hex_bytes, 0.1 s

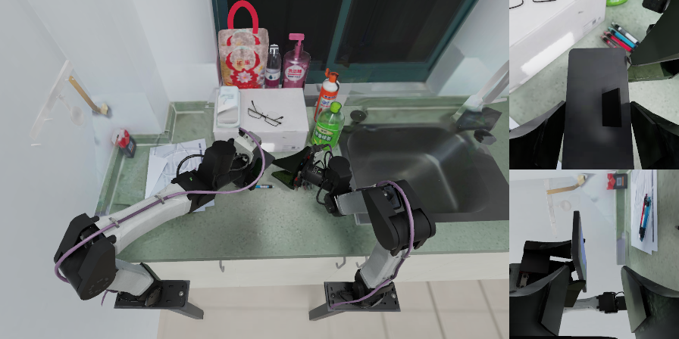R 68 748 463, -85 5 53, 2 100 -7, 60. L -11 717 450, 59 44 68, 76 1 -66, 71. Camera 920, 0 85 52, 100 0 0

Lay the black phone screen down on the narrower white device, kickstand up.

7FE7F173680F8088024F681D7F17F380080080059F
